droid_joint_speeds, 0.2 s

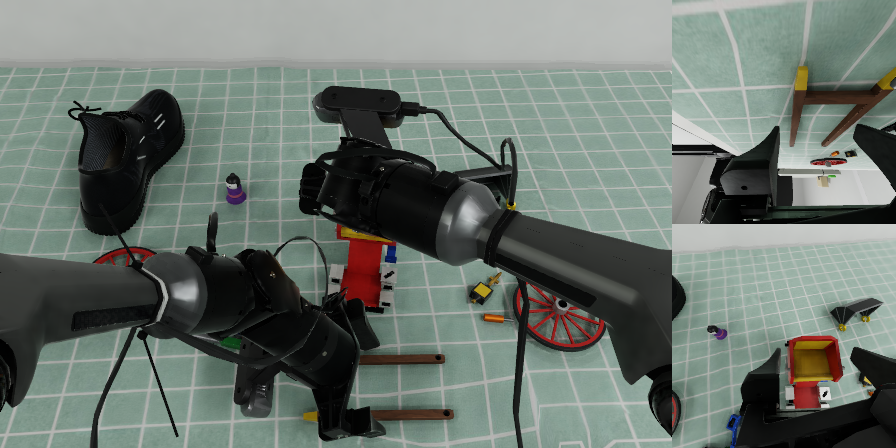R joints 48 120 -104 -40 59 75, 430 2 116, 63 -11 -77, -17 -99 0, 100. L joints -37 105 -53 -54 31 -81, 240 11 22, -1 -54 -84, 100 0 -2, 91. Camera 12 52 577, 63 -1 -77, -1 -100 1

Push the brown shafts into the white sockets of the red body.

[-0.02, 0.04, 0.00, -0.01, -0.04, 0.01, 0.00, -0.03, 0.07, -0.01, -0.09, -0.05, 0.07, 0.10]
